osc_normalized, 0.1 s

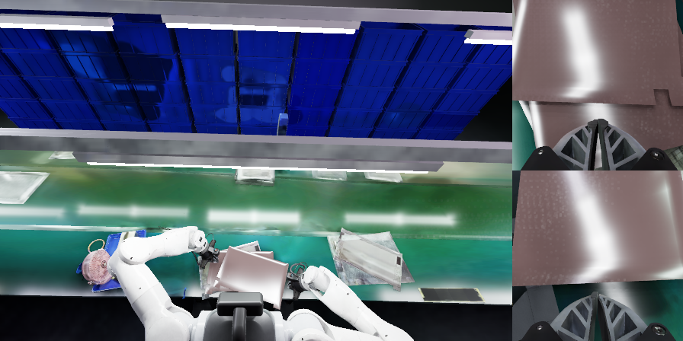R 247 -227 55, 13 37 -92, 95 -32 1, 0. L 365 166 56, -9 -37 -92, -97 26 -1, 0. Camera -70 -26 1259, 68 -1 -73, 1 -100 3

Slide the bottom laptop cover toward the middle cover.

[0.005, -0.001, -0.002, -0.006, -0.003, 0.007, 1.00, -0.001, 0.000, -0.004, 0.000, 0.000, 0.000, 1.00]
